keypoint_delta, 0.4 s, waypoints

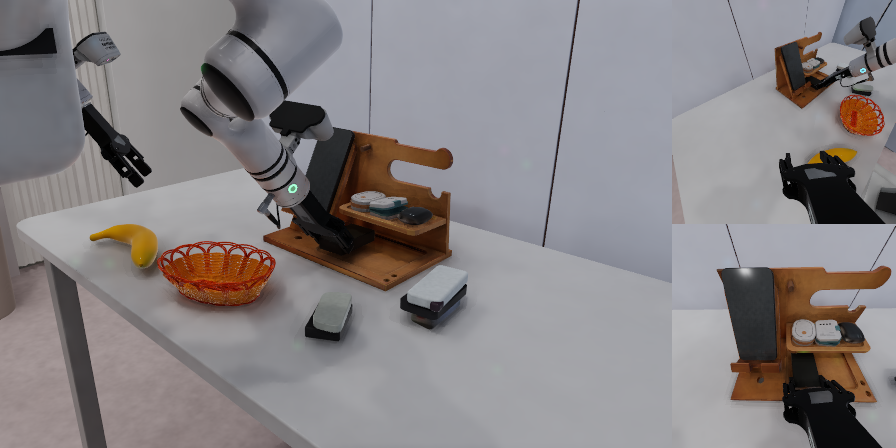R -5 336 810, 41 77 49, 77 0 -64, 50. L -338 252 912, 57 82 7, 12 0 -99, 61. Camera 371, 0 35 94, 100 0 0

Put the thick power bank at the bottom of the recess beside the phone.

R506506508508500493492500507 L500500500501500495499501504
